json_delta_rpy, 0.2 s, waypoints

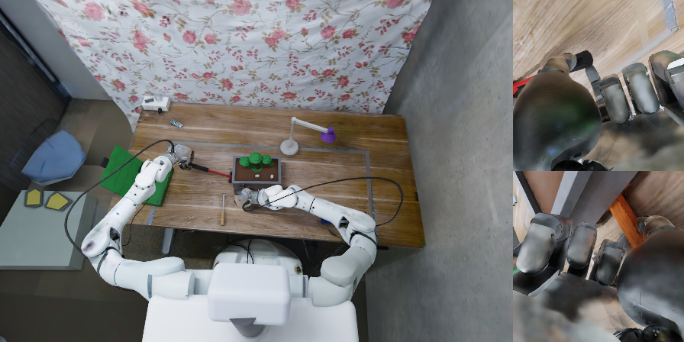R 474 59 17, 34 -5 -94, -6 -100 3, 16, tips 33 -146 242, 32 -170 241, 29 -143 144, 51 -139 138, 63 -148 117. L 598 328 105, -2 -3 -100, 100 4 -3, 16, tips -41 155 227, -40 183 227, -14 157 133, 6 159 130, 24 168 117. Camera -83 -30 1392, 45 3 -89, 4 -100 -1

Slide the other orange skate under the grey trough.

{"right": {"position": {"x": -0.6, "y": 0.1, "z": -0.3}, "grip": 0.34, "thumb": {"thumb_x": -2.4, "thumb_y": 6.4, "thumb_z": 3.2}, "index": {"index_x": -1.6, "index_y": -7.3, "index_z": 3.0}, "little": {"little_x": 0.0, "little_y": -0.1, "little_z": 0.0}}, "left": {"position": {"x": 3.7, "y": -5.7, "z": 20.9}, "rotation": {"roll": 3.1, "pitch": -1.1, "yaw": -0.7}, "grip": 0.00, "thumb": {"thumb_x": -0.3, "thumb_y": -0.5, "thumb_z": 0.2}, "index": {"index_x": 0.1, "index_y": -0.2, "index_z": -0.1}}}
